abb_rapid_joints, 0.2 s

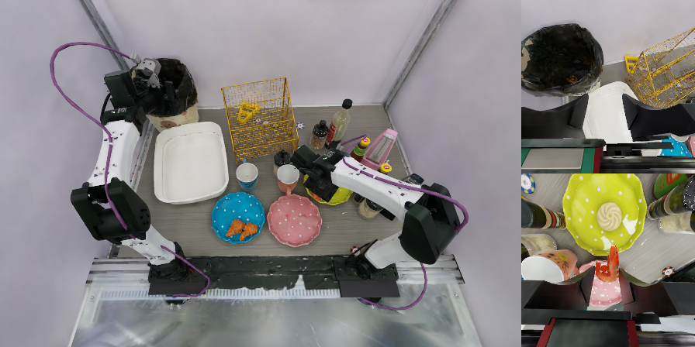R joints 39 88 64 -63 29 80, 241 -173 107, 37 -32 -87, -66 -75 0, 46. L joints 11 96 90 -19 24 10, 495 334 298, 89 -25 -37, -27 -96 0, 70. Camera -119 17 849, 51 2 -86, -1 -100 -3
T_ROB_R: MoveAbsJ [39.1,87.7,64.5,-62.8,28.7,79.8], vmax, fine, tool0;
T_ROB_R: g_MoveTo 46.4;
T_ROB_L: MoveAbsJ [10.5,95.6,90.2,-19.2,24.4,10.3], vmax, fine, tool0;
T_ROB_L: g_MoveTo 70.3;

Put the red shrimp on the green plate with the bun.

T_ROB_R: MoveAbsJ [31.7,92.7,65.0,-61.5,29.1,84.4], vmax, fine, tool0;
T_ROB_R: g_MoveTo 2.4;
T_ROB_L: MoveAbsJ [9.5,90.7,84.5,-27.6,29.5,17.4], vmax, fine, tool0;
T_ROB_L: g_MoveTo 70.6;
